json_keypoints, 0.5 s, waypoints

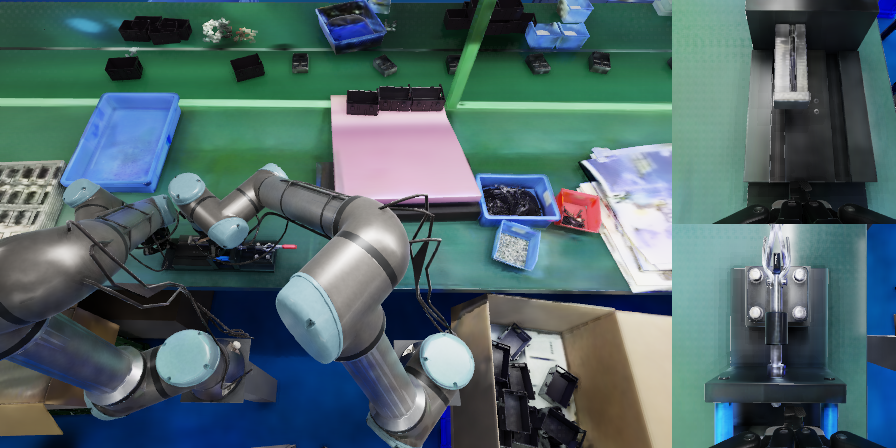R 325 292 88, 0 0 -100, -100 0 0, 0. L 350 472 46, -1 -33 -94, -100 1 0, 0. Camera -122 -46 1039, 49 1 -87, 1 -100 0
{"right": {"points": [325.7, 291.5, 207.7, 335.2, 291.6, 87.7, 315.2, 291.7, 87.8]}, "left": {"points": [351.1, 512.0, 159.6, 340.3, 472.0, 46.5, 360.5, 471.8, 46.5]}}

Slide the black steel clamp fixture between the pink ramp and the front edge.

{"right": {"points": [324.8, 282.0, 204.9, 334.2, 282.0, 84.8, 314.2, 282.0, 84.9]}, "left": {"points": [350.7, 512.4, 154.6, 339.4, 470.5, 42.3, 359.8, 470.1, 42.2]}}
